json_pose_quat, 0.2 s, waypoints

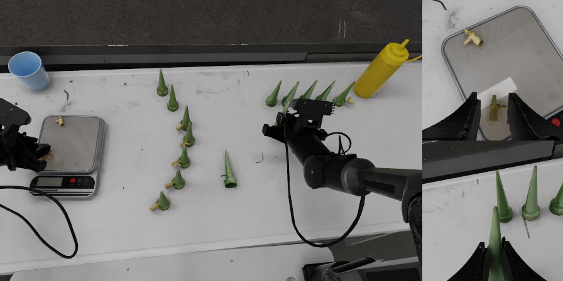R 363 -254 92, 84 4 -54, -4 -99 -15, 12. L 312 296 84, 47 -30 -83, -53 -85 0, 25. Camera 2 5 718, 44 -11 -89, -8 -99 9
{"right": {"position": [0.363, -0.254, 0.092], "rotation": [0.054, -0.876, 0.054, -0.477], "gripper": 0.012}, "left": {"position": [0.312, 0.296, 0.084], "rotation": [0.080, 0.919, -0.266, 0.280], "gripper": 0.025}}

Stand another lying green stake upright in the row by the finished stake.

{"right": {"position": [0.419, -0.228, 0.127], "rotation": [0.044, -0.798, -0.011, -0.600], "gripper": 0.000}, "left": {"gripper": 0.024}}
